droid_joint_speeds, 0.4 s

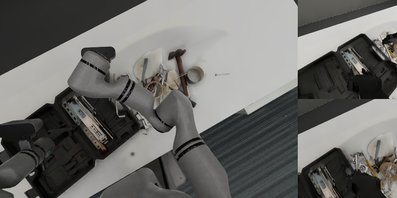R joints 63 114 -84 -65 -151 -107 233, 397 -114 100, 8 5 -100, -38 -92 -7, 8. L joints -45 -102 103 111 136 110 -215, 339 118 136, 27 -13 -95, -42 -91 0, 44. Camera 246 -192 706, 6 -5 -100, -49 -87 1

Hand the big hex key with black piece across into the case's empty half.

[0.33, 0.14, -0.14, 0.24, 0.01, 0.00, 0.89, 1.00, -0.01, -0.18, 0.26, 0.17, 0.16, -0.21, 0.08, 0.39]
